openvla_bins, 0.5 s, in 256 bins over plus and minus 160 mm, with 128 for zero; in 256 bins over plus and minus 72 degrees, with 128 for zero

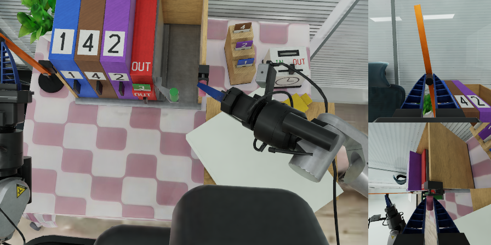R 44 -75 905, -73 -44 53, 47 25 85, 17. L -349 -138 756, 4 -99 -10, 100 4 -2, 18. Camera 1106, 0 -25 -97

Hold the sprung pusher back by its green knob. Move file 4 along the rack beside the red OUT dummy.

127 129 127 128 127 128 105 127 128 128 128 128 128 109
